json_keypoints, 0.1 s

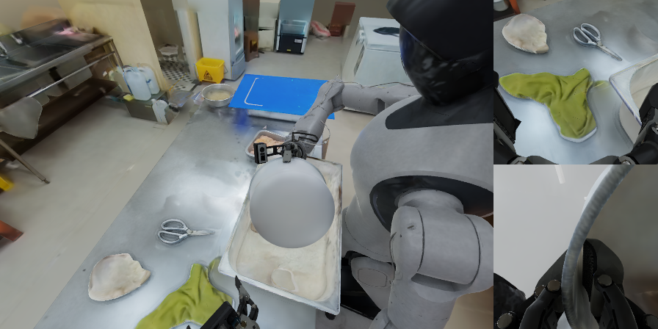R 296 97 345, 1 86 51, -30 49 -82, 7. L 352 449 234, 89 -36 -29, -37 -93 2, 121. Camera 252 495 773, 25 -62 -75, -93 -38 0
{"right": {"points": [294.2, -6.1, 283.3, 299.7, 90.0, 356.1, 291.6, 103.4, 334.0]}, "left": {"points": [245.5, 492.4, 268.3, 325.4, 383.5, 235.2, 378.0, 513.9, 232.1]}}

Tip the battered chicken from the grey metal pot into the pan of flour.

{"right": {"points": [293.6, -5.8, 285.2, 297.8, 91.4, 356.1, 291.7, 101.5, 339.9]}}
